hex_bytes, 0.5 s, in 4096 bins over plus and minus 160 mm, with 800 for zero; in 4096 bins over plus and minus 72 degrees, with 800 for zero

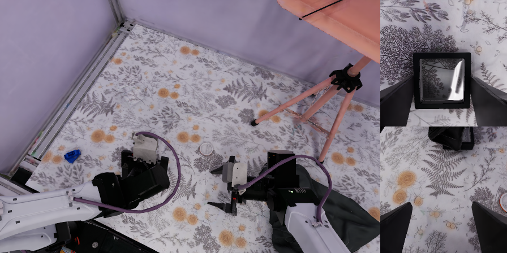R 63 673 101, -94 32 14, 14 0 99, 81. L -123 738 165, 12 73 67, 99 0 -16, 69. Camera 760, 0 92 38, 100 0 0

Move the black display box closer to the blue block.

8008008008008008000748028007FE8008057FA4DD
